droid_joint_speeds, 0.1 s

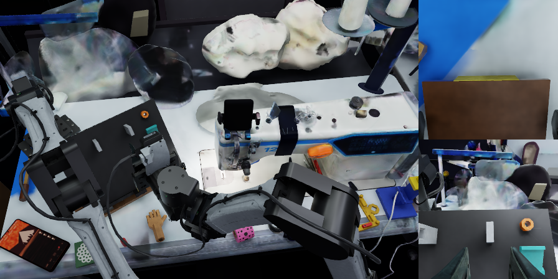R joints 59 117 62 56 33 0, 358 209 186, 90 43 0, 43 -90 0, 33. L joints 27 151 141 -66 -4 -14, 496 471 26, 18 17 -97, 66 -75 -1, 98. Camera -95 109 820, 58 -7 -81, -13 -99 0

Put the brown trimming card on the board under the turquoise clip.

[0.00, 0.00, 0.00, 0.00, 0.00, 0.00, 0.66, 0.00, 0.00, -0.09, 0.05, 0.00, 0.01, 0.00]
